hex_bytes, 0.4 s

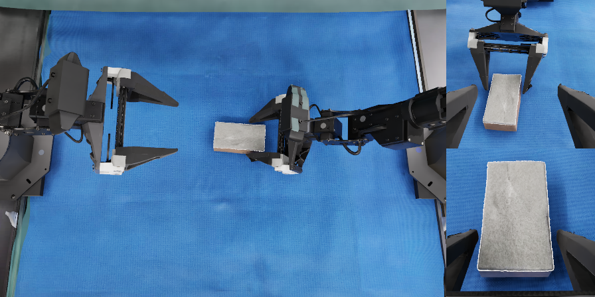R 64 645 166, -81 58 7, 8 0 100, 68. L -87 470 138, 94 34 0, 1 0 -100, 68. Camera 676, 0 98 21, 100 0 0

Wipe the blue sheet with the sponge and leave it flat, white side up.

9307FB6367F98427F0000800800800800800800000
